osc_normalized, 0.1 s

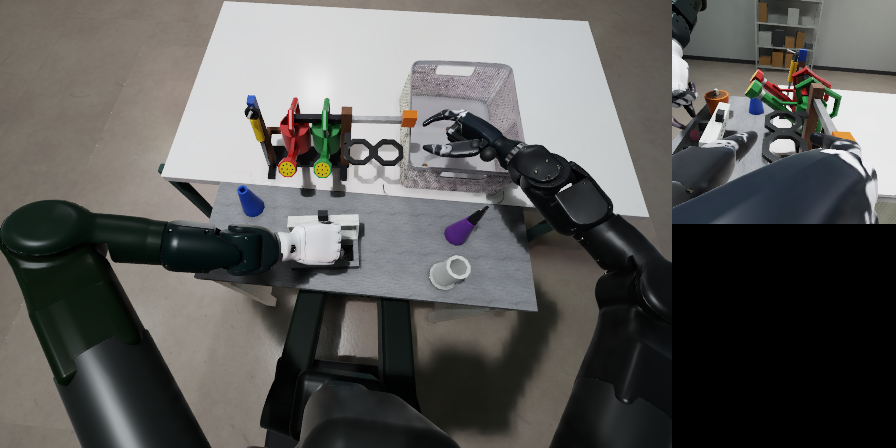R 577 -70 224, -3 98 -21, 100 5 8, 47, tips -15 74 175, -17 140 183, -23 96 122, -42 99 120, -60 102 115. L 351 116 91, 32 3 -95, 12 -99 1, 41, tips -4 92 170, -6 151 180, 4 105 117, 24 109 118, 42 111 116. Camera 171 60 717, 36 6 -93, 13 -99 -1

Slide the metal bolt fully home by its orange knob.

[0.079, -0.017, -0.021, -0.090, -0.050, -0.005, 0.11, 0.000, 0.000, 0.000, 0.000, 0.000, 0.000, 0.000, 0.000, 0.000, 0.000, 0.000, 0.000, 0.000, 0.000, 0.000, 0.000, 0.000, -0.014, 0.004, 0.005, 0.003, 0.21, 0.000, 0.000, 0.000, 0.000, 0.000, 0.000, 0.000, 0.000, 0.000, 0.000, 0.000, 0.000, 0.000, 0.000, 0.000]
